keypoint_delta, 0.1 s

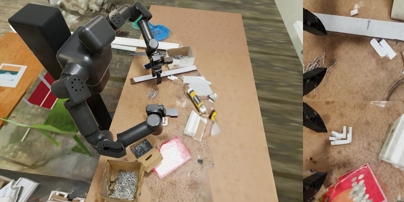R 52 1013 445, 13 99 5, 1 5 -100, 96. L 43 1049 865, 1 100 -1, 41 -1 -91, 80. Camera 1126, 0 85 53, 100 0 0

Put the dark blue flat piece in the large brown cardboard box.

R514508515490501494493500503 L494500534499501509497498498
